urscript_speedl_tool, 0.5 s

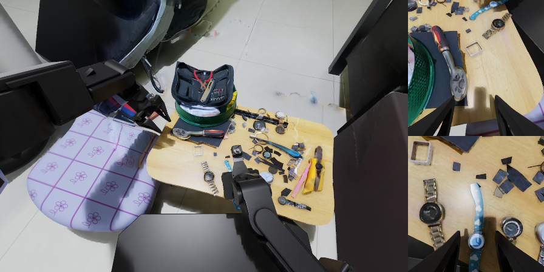R 94 563 176, -8 88 47, 99 -1 17, 43. L -140 521 350, 62 72 -31, -45 0 -89, 51. Base. Camera 612, 0 86 51, 100 0 0

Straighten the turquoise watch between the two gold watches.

speedl(in_tool([-0.016, 0.005, 0.026, -0.04, 0.00, 0.00]), a=5) # right
rq_move(148) # right
speedl(in_tool([0.000, 0.000, 0.000, 0.00, 0.00, 0.00]), a=5) # left
rq_move(122) # left
set_base([0.000, 0.000, 0.000])
